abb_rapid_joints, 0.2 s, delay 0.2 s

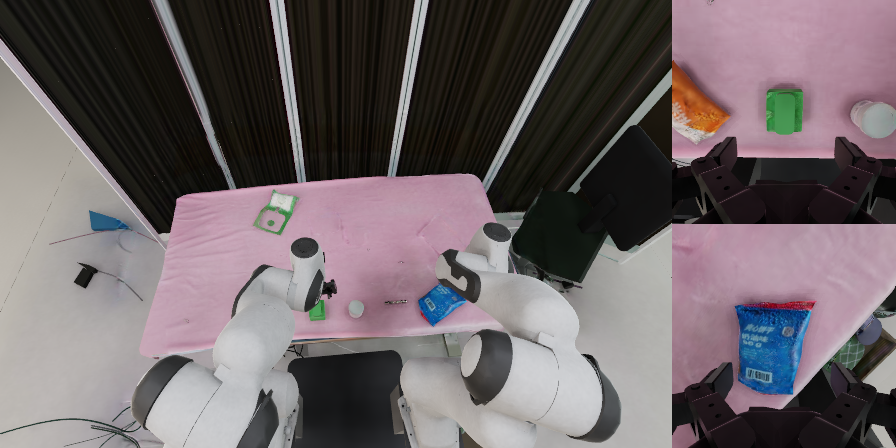R joints -5 -23 -20 -163 -12 141 -11, 322 -390 155, -1 0 -100, -76 -65 0, 85. L joints -4 -26 -26 -165 -17 140 -62, 303 94 155, 0 -1 -100, 4 -100 1, 85. Camera -132 21 1235, 55 -1 -83, -4 -100 -2
T_ROB_R: MoveAbsJ [-5.1,-22.7,-20.1,-162.8,-11.9,140.6,-10.6], vmax, fine, tool0;
T_ROB_R: g_MoveTo 84.8;
T_ROB_L: MoveAbsJ [-4.3,-25.6,-26.1,-164.7,-17.5,140.1,-62.0], vmax, fine, tool0;
T_ROB_L: g_MoveTo 84.8;

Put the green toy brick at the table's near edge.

T_ROB_R: g_MoveTo 85.0;
T_ROB_L: MoveAbsJ [-4.2,-26.0,-26.2,-165.3,-17.4,140.4,-62.1], vmax, fine, tool0;
T_ROB_L: g_MoveTo 85.0;
